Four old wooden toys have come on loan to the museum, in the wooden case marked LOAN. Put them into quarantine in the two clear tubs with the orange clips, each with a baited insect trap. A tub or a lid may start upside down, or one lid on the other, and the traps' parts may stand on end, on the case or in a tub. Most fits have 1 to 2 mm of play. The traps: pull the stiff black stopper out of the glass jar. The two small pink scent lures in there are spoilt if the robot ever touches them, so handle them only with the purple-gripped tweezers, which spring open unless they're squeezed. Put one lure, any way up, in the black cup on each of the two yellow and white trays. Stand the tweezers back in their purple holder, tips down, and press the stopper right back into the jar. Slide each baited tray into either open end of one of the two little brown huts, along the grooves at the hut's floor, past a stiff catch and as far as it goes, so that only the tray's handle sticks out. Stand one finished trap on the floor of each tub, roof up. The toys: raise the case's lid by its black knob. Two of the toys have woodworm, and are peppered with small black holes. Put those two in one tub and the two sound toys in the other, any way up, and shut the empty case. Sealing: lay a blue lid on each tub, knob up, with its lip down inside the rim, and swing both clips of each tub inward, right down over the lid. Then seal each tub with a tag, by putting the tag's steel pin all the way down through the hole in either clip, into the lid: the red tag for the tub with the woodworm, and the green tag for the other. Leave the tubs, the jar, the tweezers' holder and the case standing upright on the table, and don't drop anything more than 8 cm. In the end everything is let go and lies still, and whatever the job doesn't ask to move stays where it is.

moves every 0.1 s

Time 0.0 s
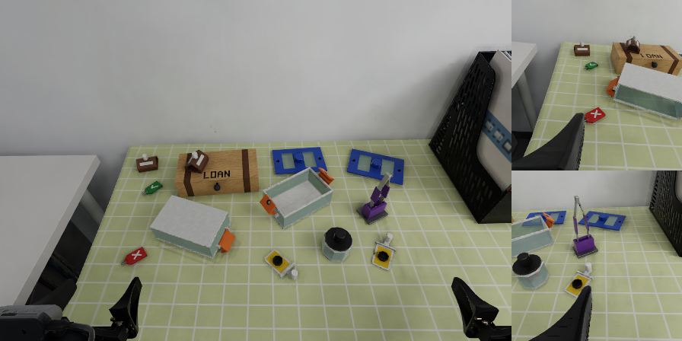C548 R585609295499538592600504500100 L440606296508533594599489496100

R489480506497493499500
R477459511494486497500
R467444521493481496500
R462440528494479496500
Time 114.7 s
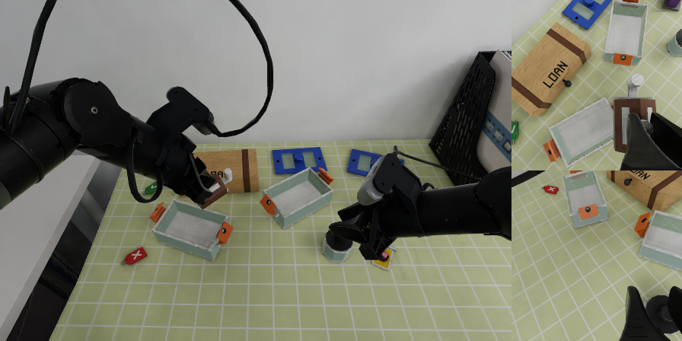C548 R532603318437569535557511581029 L479585328538586536565503424011

R544502498499521493500 L485506505498480501490
R537502499499518494500 L487505505499484501490
R540502499499519494500 L486508506499482501490
R544501497499521494500 L485510507500480500490
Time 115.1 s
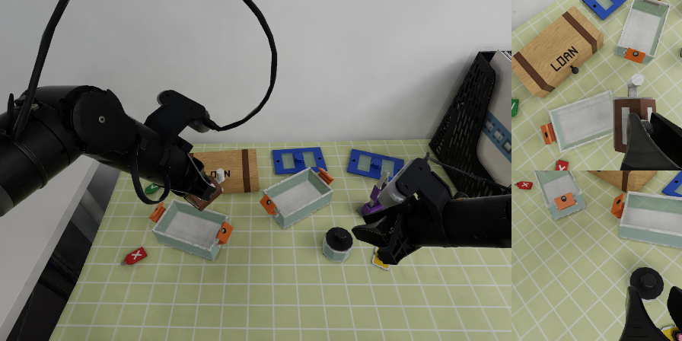C548 R542603315448574543571511569029 L477586329531587539578500438011

R537501499500518495500 L487509506500484500490
R540501498500519495500 L486515507501483500490
R544500497500521494500 L486522507502481500490
R536500499500518495500 L488519506502484500490
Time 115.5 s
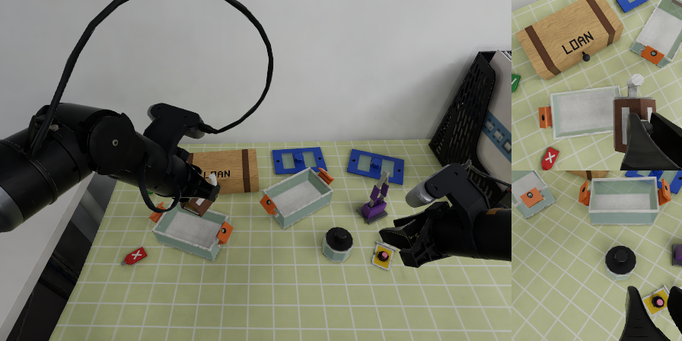C548 R553603314460577550584509554029 L474592329524587542589497455011

R533501498499516495500 L490525506503490501490
R532502496499515495500 L493532505503495501490
R535502495499516495500 L494541505503496501490
R529502496499513496500 L494534505503497501490
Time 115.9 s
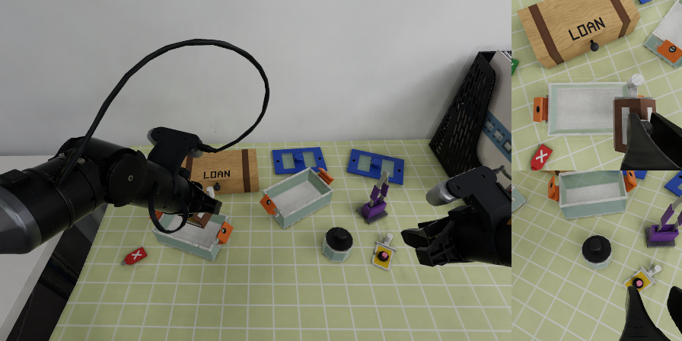C548 R561603312471579554591507540029 L473602329522587544593496463011

R529502496499513496500 L495536506503498502490
R530501496499513496500 L496536505503500502490
R531501495499514496500 L496538505502500502490
R528501496500512495500 L496534504502500502490
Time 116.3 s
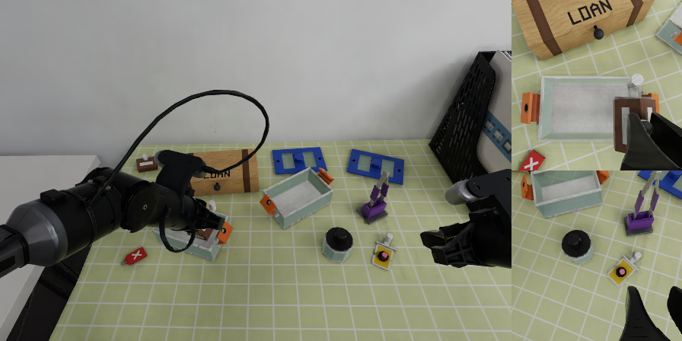C548 R568603310479581555596506528029 L472613330521587545593496465011

R521501497500509496500 L497523504502501502490
R521501498500509496500 L497513504502501502490
R522501498500509496500 L497506503502502502490
R522500498500509497500 L497504503502501502490
